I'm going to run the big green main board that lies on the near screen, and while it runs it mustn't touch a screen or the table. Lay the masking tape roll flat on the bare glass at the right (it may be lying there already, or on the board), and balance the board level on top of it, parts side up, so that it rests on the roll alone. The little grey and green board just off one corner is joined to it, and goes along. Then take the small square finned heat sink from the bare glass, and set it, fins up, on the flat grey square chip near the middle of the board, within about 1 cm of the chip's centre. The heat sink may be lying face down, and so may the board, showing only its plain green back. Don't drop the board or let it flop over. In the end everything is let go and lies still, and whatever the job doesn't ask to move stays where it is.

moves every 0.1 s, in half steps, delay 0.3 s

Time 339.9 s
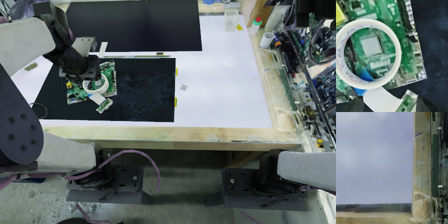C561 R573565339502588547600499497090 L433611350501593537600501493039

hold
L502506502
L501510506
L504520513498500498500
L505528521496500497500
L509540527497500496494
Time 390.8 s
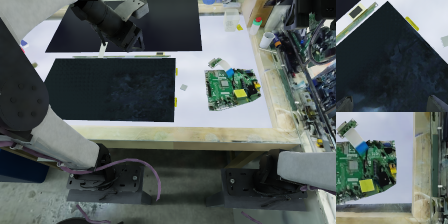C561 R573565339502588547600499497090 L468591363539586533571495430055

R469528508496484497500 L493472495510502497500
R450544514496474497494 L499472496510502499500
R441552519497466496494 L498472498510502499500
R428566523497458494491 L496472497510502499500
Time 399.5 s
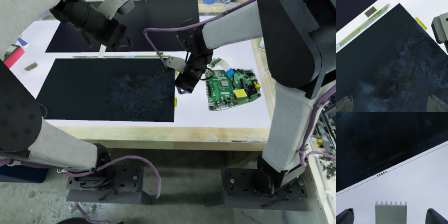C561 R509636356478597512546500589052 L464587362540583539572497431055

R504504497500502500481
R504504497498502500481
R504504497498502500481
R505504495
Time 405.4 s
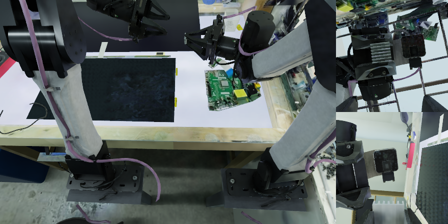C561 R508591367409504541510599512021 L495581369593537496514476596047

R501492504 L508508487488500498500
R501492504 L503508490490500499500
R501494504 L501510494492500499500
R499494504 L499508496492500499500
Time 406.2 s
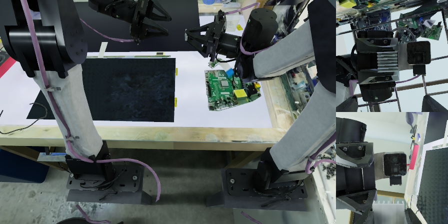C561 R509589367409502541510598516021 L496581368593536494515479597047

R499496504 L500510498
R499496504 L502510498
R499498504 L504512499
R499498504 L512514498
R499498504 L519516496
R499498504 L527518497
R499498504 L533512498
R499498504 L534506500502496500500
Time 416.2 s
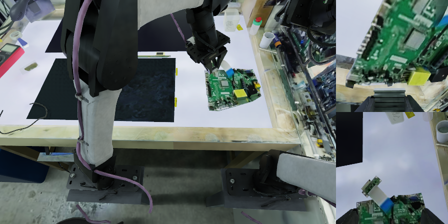C561 R572571352498571571598516488045 L531605347531595495588474540021

R485510429477482491500 L538506537564532537490
R480508455484484500500 L537510541560528532490
R476504471489486505500 L537514543559524530490
R472500480495488509500 L534518547551518523490
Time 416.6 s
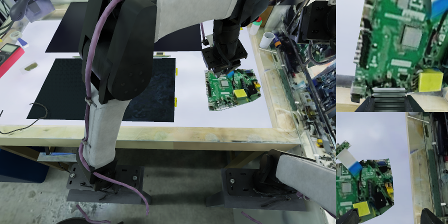C561 R576572339508580559599497490045 L536607343514598511598485514021

R472498484496488512500 L526514550541510513490
R471498488498488512500 L518510551531502506490
R471498488498488512500 L512506550526498501490
R471498490498488512500 L510504546522496501490
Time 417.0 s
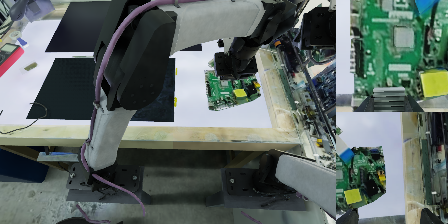C561 R576573337510582556599494491045 L540609342504596527600496498021

R471498490498488514500 L511504542520496501490
R469498490498488514500 L513502542518496498490
R469498490498488514500 L513502540518496498490
R469498490498488514500 L513502540518498498490
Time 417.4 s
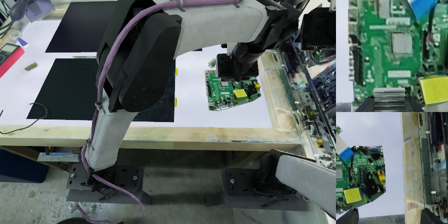C561 R577573337510582556599493491045 L540610343503595530600498497021

R469498490500488514500 L513502540516496498490
R469498492500488514500 L513502538516496498490
R469498492500490514500 L513502538516496498490
R469498490500490514500 L513502538516496498490
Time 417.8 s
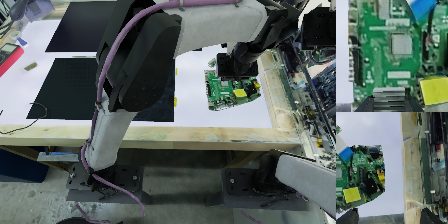C561 R577573336510582556599493491045 L540610343503595530600497497021

R469498492500490514500 L513502538516496498490
R469498492500488514500 L513502538516496498490
R469498492500488514500 L513502538516496498490
R469498492500488514500 L511502536516496500490
R469498492500488514500 L508500529512498500490
R469498490500490514500 L507494521508498497490
R471498492500490512500 L506488515506498497490
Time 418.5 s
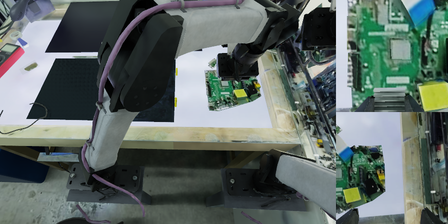C561 R577573336510582556599493491045 L541611345503594533600498497021

R471498492500490512500 L504488513506498497490
R472498494500490512500 L504488513
R473498492500490512500 L505488511
R472498494500490512500 L505488511
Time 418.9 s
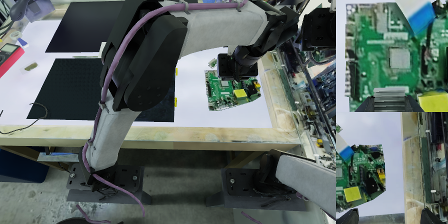C561 R576573336510582556599493491045 L541611346502594535600498497021

R472498494500490512500 L505490511
R472498494500490512500 L505490509
R472498494500490512500 L505492511
R472498494500490512500 L506496513
R474498495500490512500 L508504519506500499490
R480496497501492508500 L509514523506500499490
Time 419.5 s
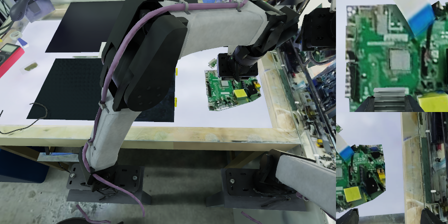C561 R576573336510582556599494492045 L541611346502593536600498497021

R486496498501496506500 L512526530508502499490
R492498499 L512534534508502499490
R494500499 L512540532508502499490
R494498501 L509540527508500501490
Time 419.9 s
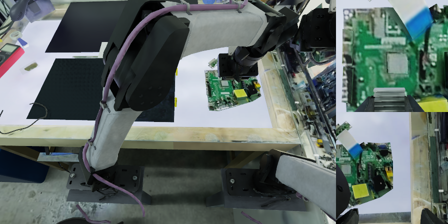C561 R574573335505583556600497495045 L543613348503593537600498497021

R494500501 L505536523506500501490
R494500501 L506530519
R496500499 L502526516
R496500499 L502524514506500501490
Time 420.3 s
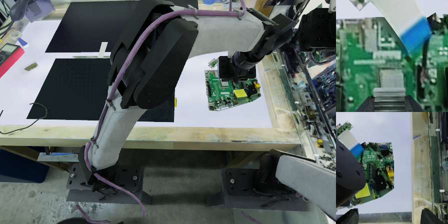C561 R574573335505583556600498495045 L544619352503592539600498496021

R496500499 L498522512
R494500501 L499522510
R494500501 L499522508
R496500501 L499518508
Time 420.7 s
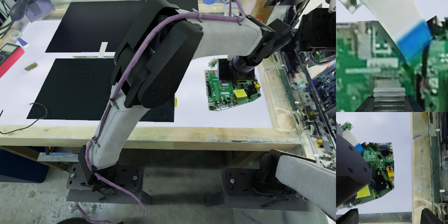C561 R574573335505583556600498495045 L545622353504591541600498495021

L497516506
L497514506
R496500499 L495512505
R496500499 L495510505
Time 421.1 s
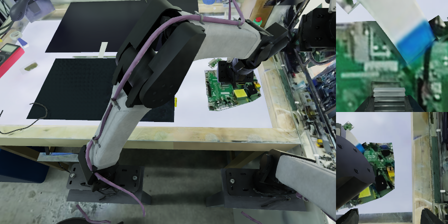C561 R574572335504583556600498495045 L545624353504591541600498495021

L495510505
L495508505
L495508505
L496508503
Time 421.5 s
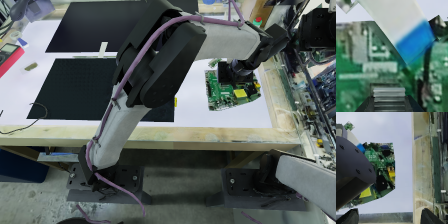C561 R573572335504583556600498495045 L545624353504591541600498495021

L495508505
L495508505
L495508505
L496508503
L495508505
L496508503
L496508503
L496506503
L496506503
L496506503
L496506503
L496506503
L496506503
L496506503
L496506501
L498504502
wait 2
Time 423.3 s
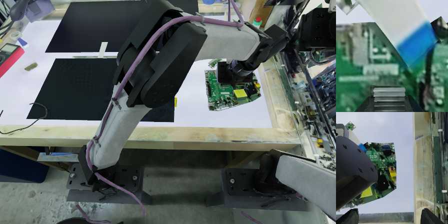C561 R573572335503583556600499495045 L545625354504591542600498495021

hold
hold
L500500500
hold
L500502498
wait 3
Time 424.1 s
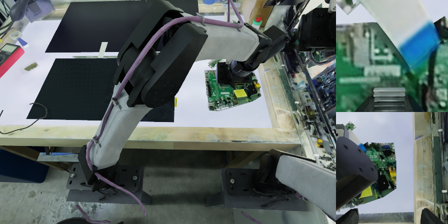C561 R573572335503583556600499495045 L545625354503591542600498495021

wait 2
L499500496
L499500496
L501498496
L502496498
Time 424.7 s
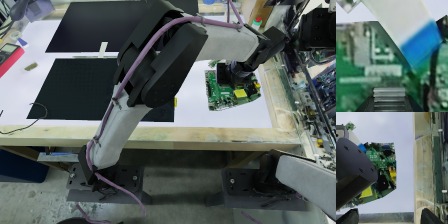C561 R573572335503583556600499495045 L544626354503591542600499495021

L501496496
L503496496
L501496496
L501496496
L501496496
L501496496
L501496496
L501496496
L501496496
L501496496
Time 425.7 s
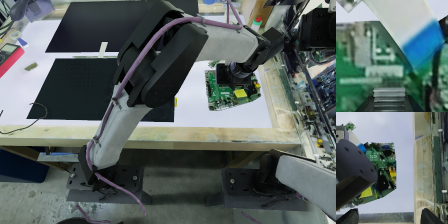C561 R573572335503582556600499495045 L544626354503591542600499496021

L501496496
L501496496
L501496496
L501496496
L501496496
L501496496
L498496498
L498496498
L498496498
L498496498
L498496498
L498496498
L500496498
L500496498
L498496498
L498496498
L498496498
L500496498
L500496498
L500494498498500500514
L500492500
L502490500498500500510
L506488501
L508478503501500496505
L507470505501500496505
L504454503501500496507
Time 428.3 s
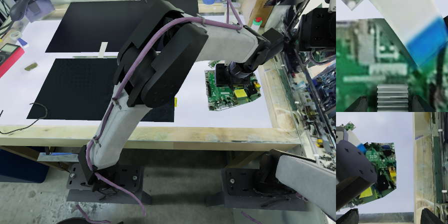C561 R573572335503583556600499495045 L544627353502591541600500496033

L502438500
L490418497503500494500
L483398492503500490500
L475388489505500491500
